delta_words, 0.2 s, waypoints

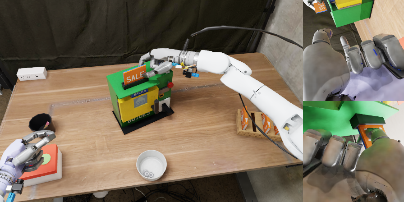R -36 594 621, -65 70 -28, 41 2 -91, 4, tips -56 -154 225, -54 -166 226, -30 -142 132, -9 -145 129, 10 -152 121. L -306 608 362, 86 10 51, -45 60 66, 24, tips -55 155 215, -53 188 216, -24 157 120, -4 160 116, 15 165 107. Camera 876, 0 77 64, 100 0 0

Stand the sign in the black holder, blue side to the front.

R right 2 up 2 away 1 tipaway 0 close 4t500500500r500500500 L right 0 tipaway 0 open 3t500500500i500500500r500500500l500500500
